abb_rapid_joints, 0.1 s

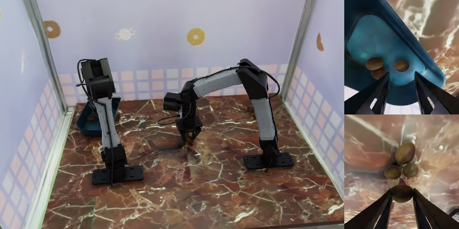R joints 67 110 79 -60 -1 58, 134 7 56, -3 -2 -100, 15 -99 1, 42. L joints 13 107 77 -60 0 69, 330 388 62, -1 0 -100, -83 -56 1, 52. Camera -772 191 944, 77 -10 -63, -12 -99 0
T_ROB_R: MoveAbsJ [66.7,110.1,78.6,-60.3,-1.0,58.0], vmax, fine, tool0;
T_ROB_R: g_MoveTo 42.3;
T_ROB_L: MoveAbsJ [13.1,107.4,77.0,-60.1,-0.4,69.2], vmax, fine, tool0;
T_ROB_L: g_MoveTo 52.0;

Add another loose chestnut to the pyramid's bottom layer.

T_ROB_R: MoveAbsJ [67.5,110.1,78.7,-60.2,-0.3,59.3], vmax, fine, tool0;
T_ROB_R: g_MoveTo 36.9;
T_ROB_L: MoveAbsJ [13.8,107.3,76.4,-59.6,-0.4,70.2], vmax, fine, tool0;
T_ROB_L: g_MoveTo 53.3;
